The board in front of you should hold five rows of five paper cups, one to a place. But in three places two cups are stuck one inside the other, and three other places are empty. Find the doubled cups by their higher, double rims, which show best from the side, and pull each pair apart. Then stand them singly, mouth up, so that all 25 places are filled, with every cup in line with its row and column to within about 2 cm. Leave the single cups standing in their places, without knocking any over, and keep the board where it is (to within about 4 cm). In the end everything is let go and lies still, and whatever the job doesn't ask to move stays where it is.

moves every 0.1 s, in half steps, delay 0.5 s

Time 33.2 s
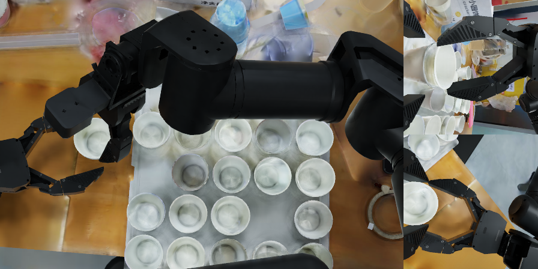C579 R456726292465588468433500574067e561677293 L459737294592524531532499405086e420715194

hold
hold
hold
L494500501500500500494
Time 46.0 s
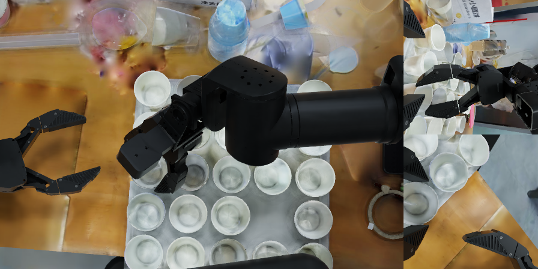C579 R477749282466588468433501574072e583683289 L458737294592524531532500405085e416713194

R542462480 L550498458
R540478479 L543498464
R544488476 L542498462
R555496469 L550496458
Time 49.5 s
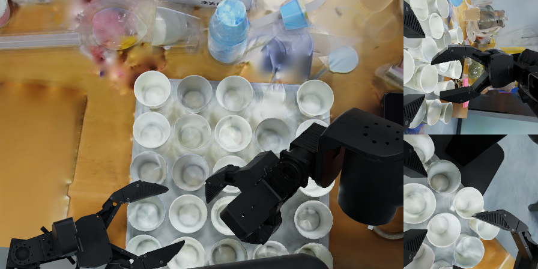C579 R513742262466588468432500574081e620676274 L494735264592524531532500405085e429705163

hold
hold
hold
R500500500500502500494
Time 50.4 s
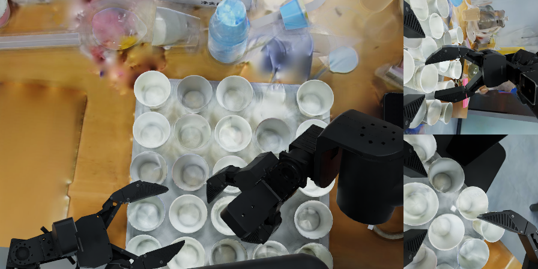C579 R513745262466589468433500574080e620677273 L494735264592524531532500405085e429705163

R500500502500500500494
R502502502500500500494
R500500500500500500494
R500490500500500500504
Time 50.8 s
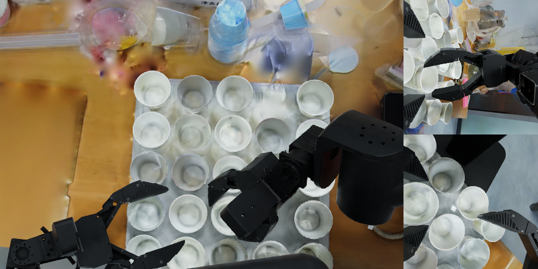C579 R513746262466588468433501574068e620677273 L494735264592524531532500405085e429705163

R500478500
R498452502
R500434502
R495416508
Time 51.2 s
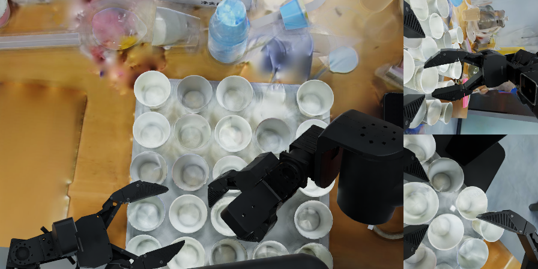C579 R513745262465588468433500574067e620677273 L494735264592524531532500405085e429705163

R491406507
R477430514
R468458519
R451484514
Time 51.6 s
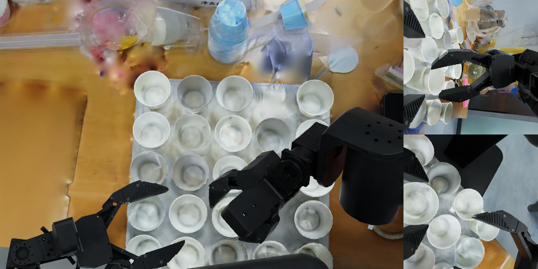C579 R514739261466588467433502574067e620675274 L494735264592524531532500405085e429705163

R435496510
R456500502
R464500497
R460502494
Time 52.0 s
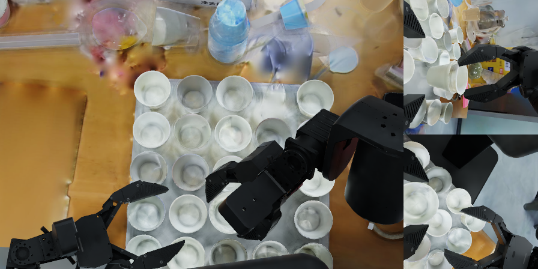C579 R511724263466588468433501574067e616673279 L494735264592524531532500405085e429705163

R459502490
R467500491
R474500494
R480500496
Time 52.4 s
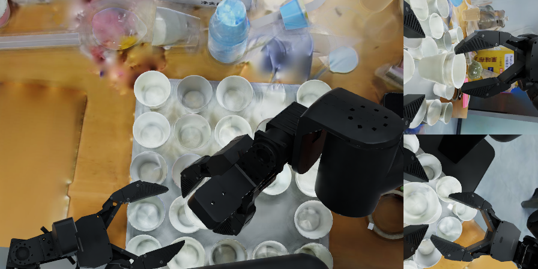C579 R502723264465588468433500574067e605675285 L494735264592524531532500405085e429705163

R484502497
R486502497
R486500497
R486500497
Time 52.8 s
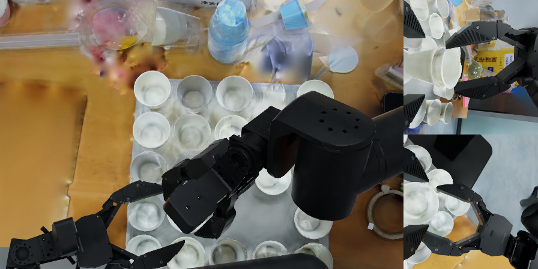C579 R495723263465588468433500574067e596677289 L494735264592524531532500405085e429705163

R486500497
R490502497
R496502500
hold
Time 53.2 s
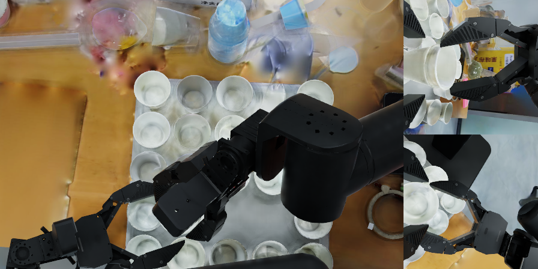C579 R492723262465588468433500574067e592678290 L494735264592524531532500405085e429705163

hold
hold
L500500500500500500494
L500500500500500500494
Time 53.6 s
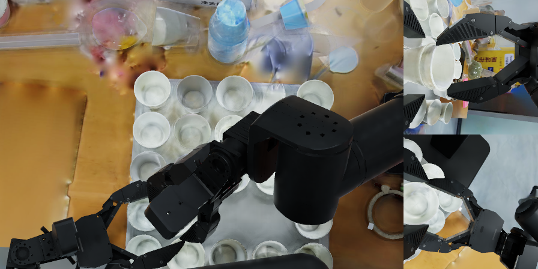C579 R489723261465588468433500574067e590679290 L494735264592524531532500405085e429705163

L500500500500500500488
L500500500500500500488
L500500500500500500488
L500500500500500500488
L500500500500500500488
L500500500500500500488
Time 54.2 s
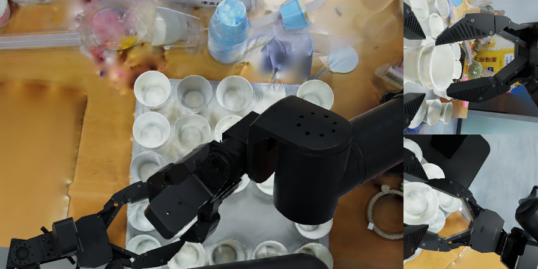C579 R489724261465588468433500574067e590679290 L494735264592524531532500405081e429705163

L500500500500500500488
L500500498500500500491
L500500498500500500492
L500500500500500500494
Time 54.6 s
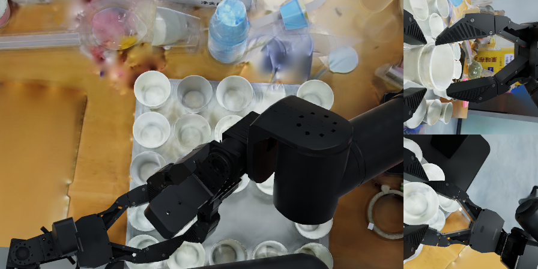C579 R489724261465588468433500574067e590679290 L494735264592524531532500405065e429705163

L500500500500500500494
R498488500 L500500500500500500504
R498478500
R498456502
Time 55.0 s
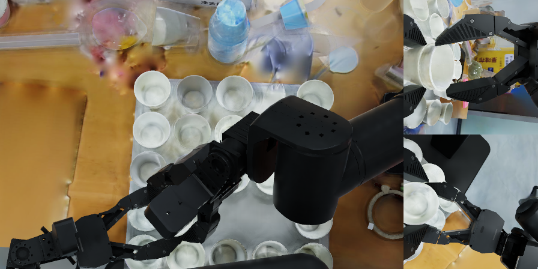C579 R490724261466588468433501574067e589679290 L494735264592524532533500406059e429705163

R500442500
R508434499
R518434500
R542454502502498502500e540468502
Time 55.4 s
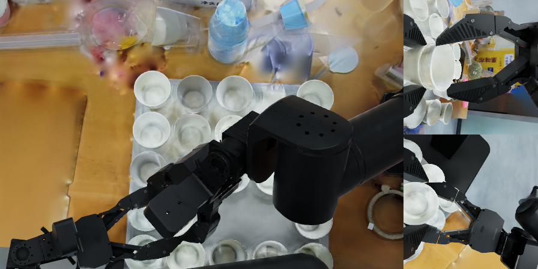C579 R490723261466588468433501574067e589678291 L494734264592524532533500406059e429705163

R562476503e575472489
R556488507
R558498503
R568506498
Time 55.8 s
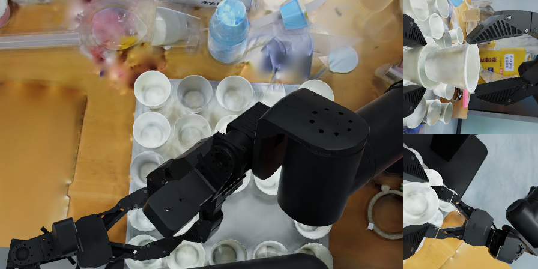C579 R491711262466588468433501574067e588674293 L494735264592524532533500406059e429705163

R550508498
R530526499
R526544496e553490469
R527566494e549496466
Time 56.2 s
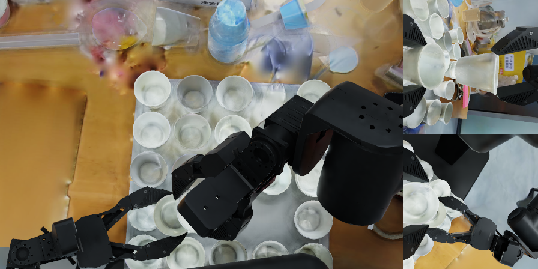C579 R501706262465588469432499574067e598670291 L494735264592524532533500406059e429705163

R521574494
R515568491
R513568491
R509574493
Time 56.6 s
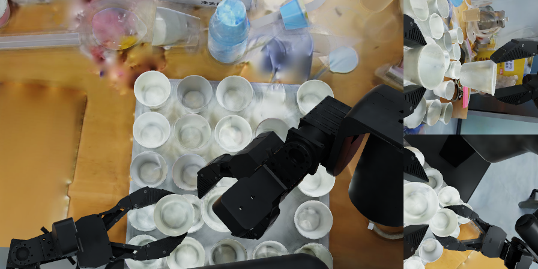C579 R509710263464588469432498574067e611669285 L494735264592524532533500406059e429705163

R509578491
R509550491
R507542491
R502544496
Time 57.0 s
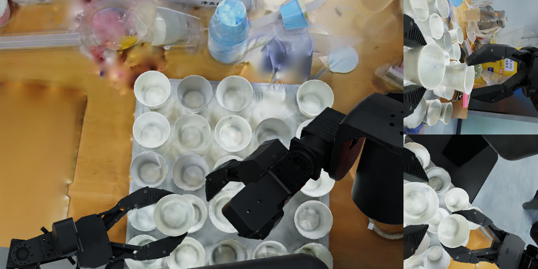C579 R512723263464588470432498574067e618670279 L494735264592524532533500406059e429705163

R505546492
R505536494
R505530494
R505522494
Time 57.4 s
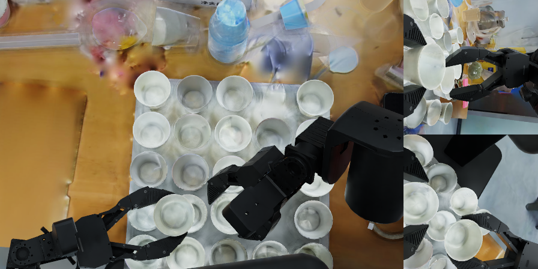C579 R513734263465588469432499574067e620673275 L494735264592524532533500406059e429705163

R505518494
R502516496
R502516496
R502516496
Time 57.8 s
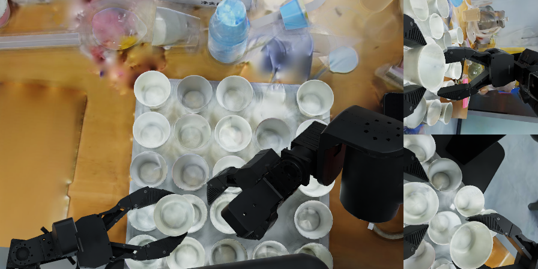C579 R513742263465588469432499574067e620675274 L494735264592524532533500406059e429705163

R500516496
R501512494
R501506494
R501504494
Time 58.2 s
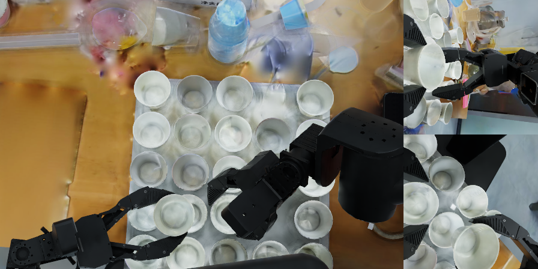C579 R513745263465588469432499574067e620676273 L494735264592524532533500406059e429705163

R500502496
R500502496
R500502496
R500502496
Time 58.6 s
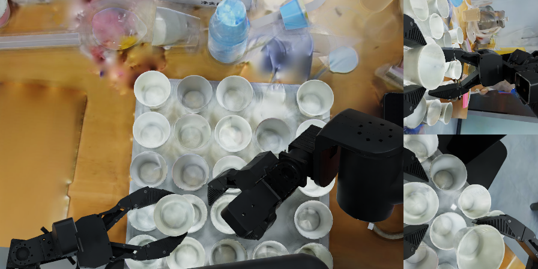C579 R513748263465588469433499574067e620676273 L494735264592524532533500406059e429705163

R502500496
R502500496
hold
R502500498498498500514
R502500498498498500514
R500488502500500500511
R500474502502500500505
R498440504
R495416506
R483398509
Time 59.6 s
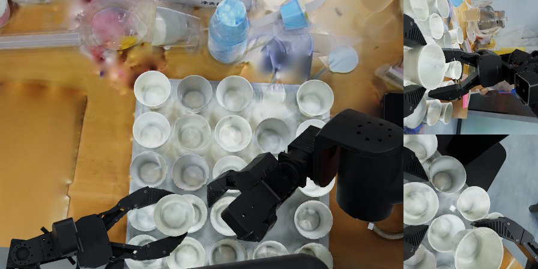C579 R513748262465588468432500573072e620676273 L494735264592524532533500406059e429705163

R471392507
R449406508
R433424506
R426456501
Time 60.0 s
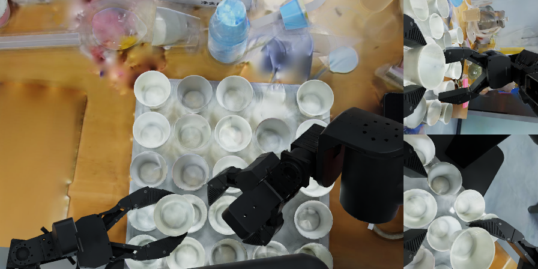C579 R514741261466588467432502573080e619675275 L494735264592524532533500406059e429705163

R424484501
R436498498
R464498499
R476510502
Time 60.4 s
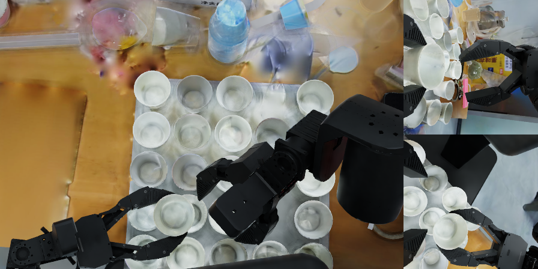C579 R508723262466588468432501574080e611672283 L494735264592524532533500406059e429705163

R478522502
R478522498
R482518496
R486514499
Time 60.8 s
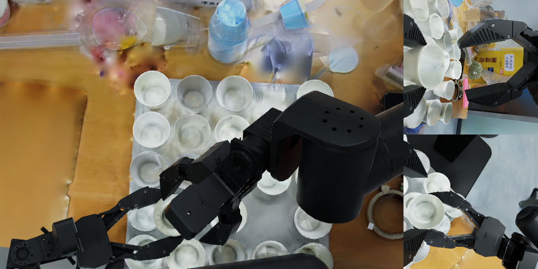C579 R495719261466588468432500573080e595675290 L494735264592524532533500406059e429705163

R492512499
R494512499
R496512500
R498512500
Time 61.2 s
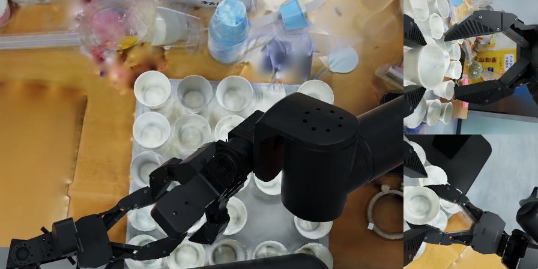C579 R491723262466588469432500573080e592676291 L494735264592524532533500406059e429705163

R498512502
R498508502
R498504502
hold
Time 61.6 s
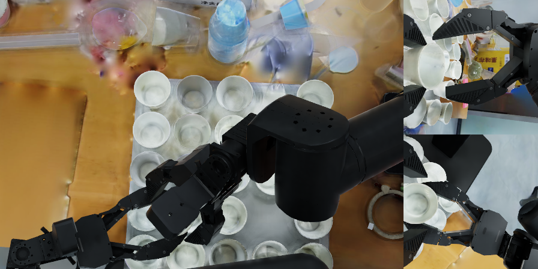C579 R490726261466588468432500573080e591677290 L494735264592524532533500406059e429705163

hold
hold
hold
hold
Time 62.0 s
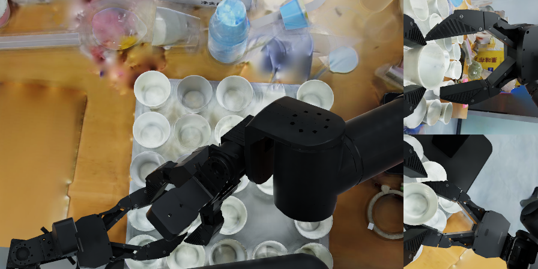C579 R489728261466588468432500573080e591678290 L494735264592524532533500406059e429705163

hold
R502498502498500500494
R502498502498500500494
R500498502500500500488
R500498498500500500488
R500500498500500500488
R500498500500500500492
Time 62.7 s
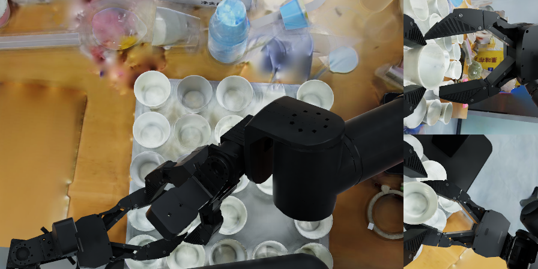C579 R489728261465588468432500573080e591678290 L494735264592524532533500406059e429705163

R498498500500500500494
R498498500500500500495
R498498500500500500495
R498500500500500500505
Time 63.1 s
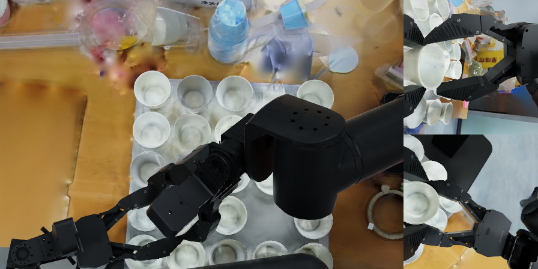C579 R490728262466588468432500573068e592678290 L494735264592524532533500406059e429705163

R498498500 L500500500500500500528
L502500500500500500528
R512500505 L500500500500500500521
R523502508 L500500500500500500508
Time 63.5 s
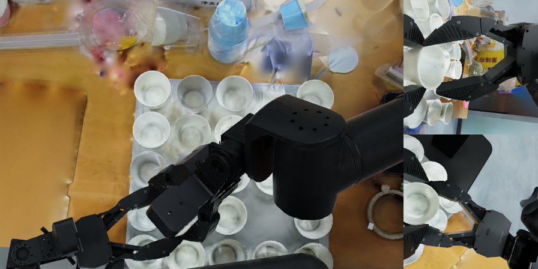C579 R490728262466588468432501573066e592678290 L494735264592524532533500406059e429705163

R547500514
R563498518
R573498517
R575500511
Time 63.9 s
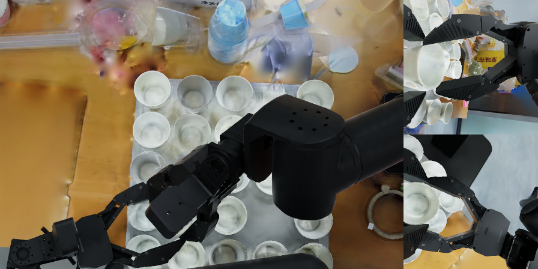C579 R489728262466588468432500573066e592678290 L494735264592524532533500405081e429705163

R574500507
R572502500
R575502495
R575502493
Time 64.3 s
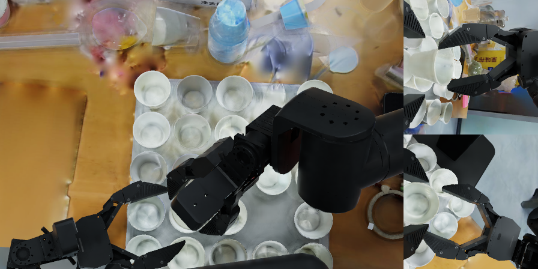C579 R499727264465588468432500573066e603675286 L494735264592524532533500405085e429705163

R575510489
R574518484
R554516485
R535538489
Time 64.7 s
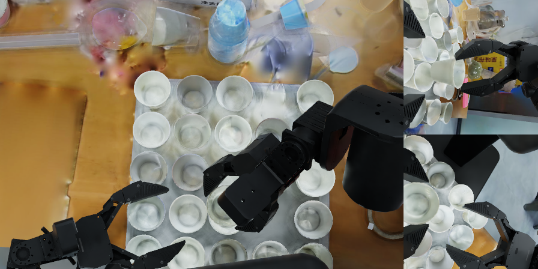C579 R513727265465588468432500573066e620669277 L494735264592524532533500405085e429705163

R527560490
R525554488
R515546489
R506546497
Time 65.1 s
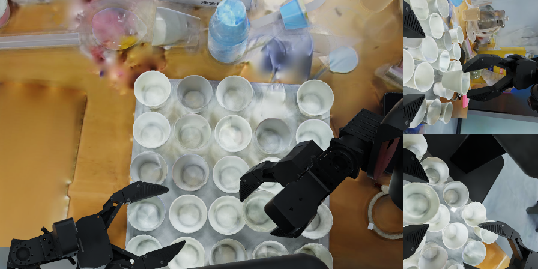C579 R527728263465588468432499573066e633662265 L494735264592524532533500405085e429705163

R505542494
R503534494
R503528494
R503522494
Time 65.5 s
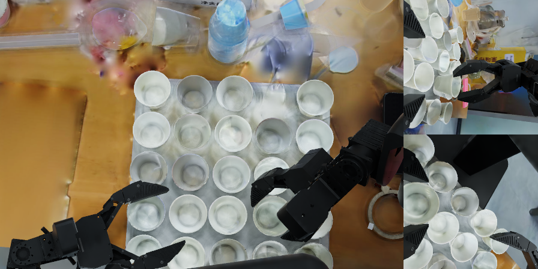C579 R531737262465588468432499573066e636661260 L494735264592524532533500405085e429705163

R502518496
R502518496
R502516496
R502516496
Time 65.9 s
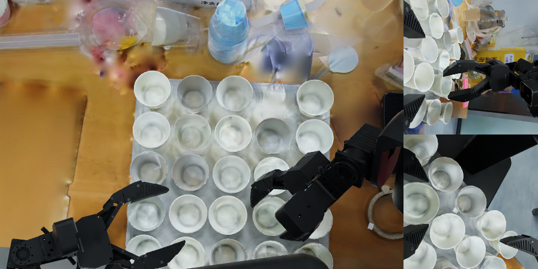C579 R531744262466588468432500573066e635664259 L494735264592524532533500405085e429705163

R502516496
R502512496
R502506496
R502504498
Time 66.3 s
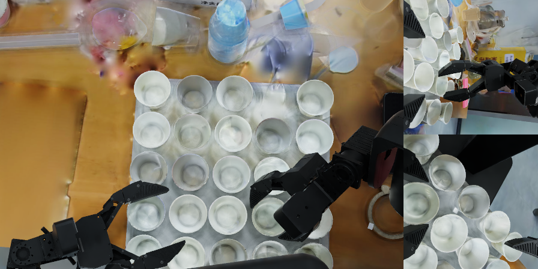C579 R531748262466588468432500573066e635665260 L494735264592524532533500405085e429705163

R502504498
R502504496
R502502496
R502502498
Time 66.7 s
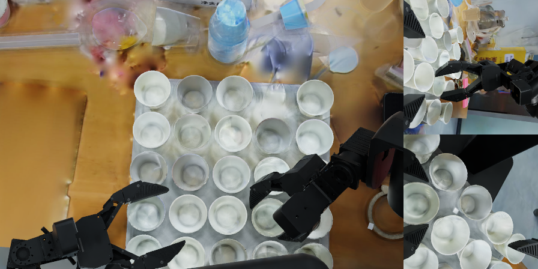C579 R531750262466588468432500573066e635666260 L494735264592524532533500405085e429705163

R502502498
hold
R502502498500500500516 L508500505
R502502498500500500516 L513500509
R502484500500500500512 L530498521
R500468502500500500505 L544498530
R503450510 L555494537
R509440515 L561494542
R507454517 L546494530
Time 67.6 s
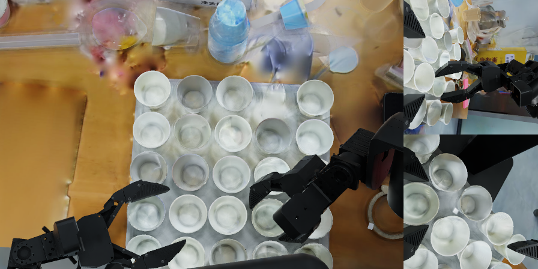C579 R532750262466588468432500573073e635666260 L495735264592524532533500406085e430706163

R523472532 L542494526
R542480544 L547500532
R548484552 L549496532
R542490548 L538496525
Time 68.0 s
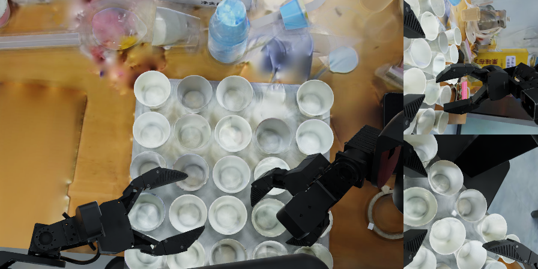C579 R533744261466588466432502573081e636663259 L503735271591525532533499406085e432710169

R538498542 L528498519
R533500535 L523498514e492506523
R528498529 L519498510e486504521
R520498526 L513502507
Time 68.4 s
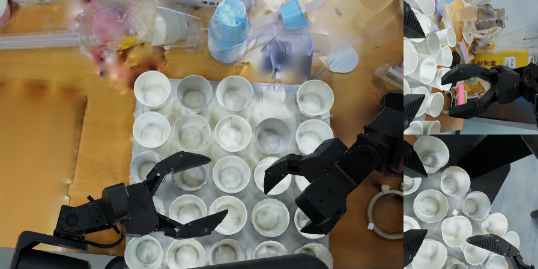C579 R538738267466588467431501573081e639657255 L513735277592525532533500406085e435715175

R516498522 L512500505
R513500515 L510500505
R511502513 L510500505
R509504513 L508500505e491502513
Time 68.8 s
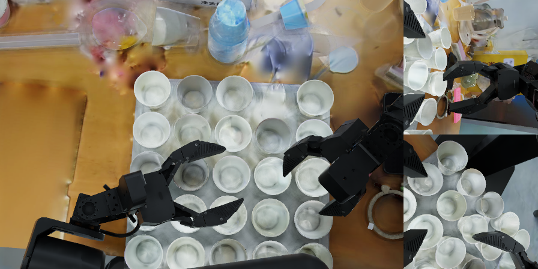C579 R546738274466588467432501573081e641654252 L518734281592524532533500406085e437717180

R509504511 L508500505e489500513
R509504509 L508502503
R509504507 L508500503
R506502505 L504500502
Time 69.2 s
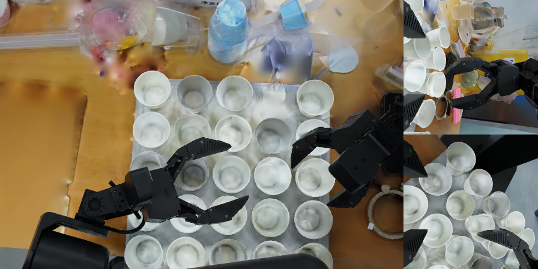C579 R549738277466588467432501573081e641653251 L520734282592524532533500405085e436718182

hold
hold
hold
R500510502
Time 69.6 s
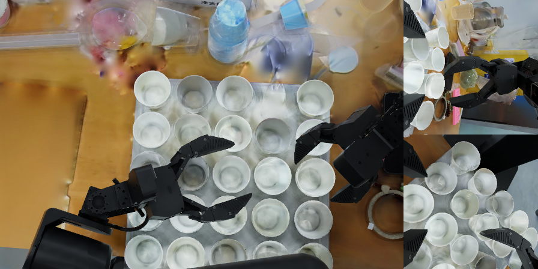C579 R550739279466588468432500573081e641653251 L521734283592524532533500405085e435718184

R500520502
R498520500
R498516498
R498514500
R498514500
R498512500
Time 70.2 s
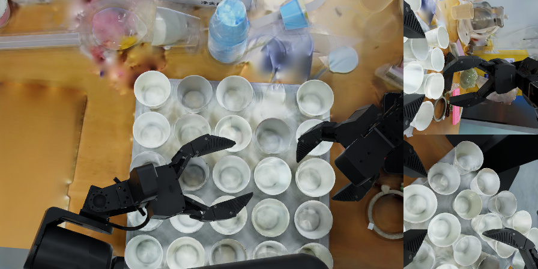C579 R551740280466588468432500573081e641653251 L522734284592524532533500405085e435719184

R498512498
R496510500
R496504500
hold
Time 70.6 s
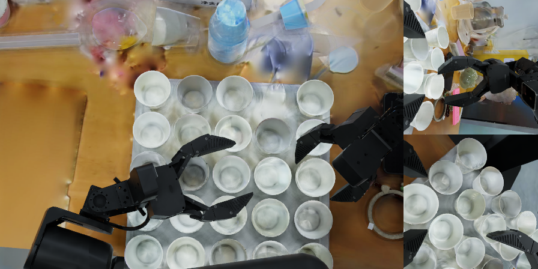C579 R551744280466588468432501573081e641654252 L522734284592524532533500405085e435719184

hold
hold
R498500500500500500494
R498500500500500500494
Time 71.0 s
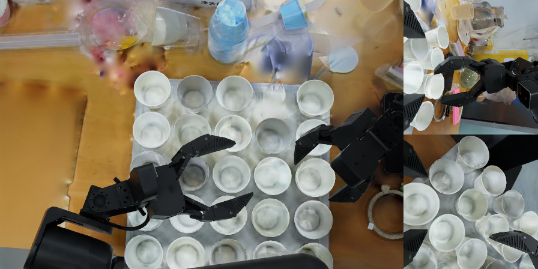C579 R551746279466588468432501573081e640655253 L522734284592524532533500405085e435719184

R500500500500500500488
R500500500500500500488
R500500500500500500488
R500500500500500500491
R500500500500500500494
R500500500500500500494
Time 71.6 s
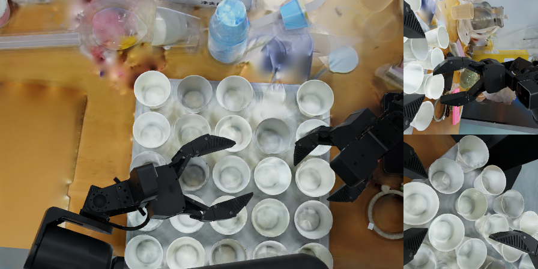C579 R551746279466588468432501573076e640656253 L522734284592524532533500405085e435719184

R500500500500500500494
R500486500500500500505
R500474500
R500444504
